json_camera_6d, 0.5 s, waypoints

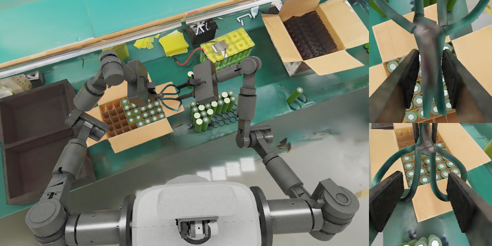R -20 -132 1032, -80 24 54, -5 -94 34, 46. L -138 -117 1046, 34 29 89, 7 94 -34, 23. Camera 1234, 0 -34 -94
{"right": {"position": [-0.020, -0.132, 1.032], "rotation": [-0.592, -0.247, -0.767, -0.051, -0.939, 0.341], "gripper": 0.046}, "left": {"position": [-0.138, -0.117, 1.046], "rotation": [0.937, -0.177, -0.300, 0.070, 0.939, -0.337], "gripper": 0.023}}

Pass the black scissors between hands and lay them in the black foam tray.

{"right": {"position": [-0.009, -0.135, 1.023], "rotation": [-0.590, -0.239, -0.771, -0.058, -0.940, 0.336], "gripper": 0.045}, "left": {"position": [-0.138, -0.117, 1.046], "rotation": [0.937, -0.177, -0.300, 0.070, 0.939, -0.337], "gripper": 0.000}}
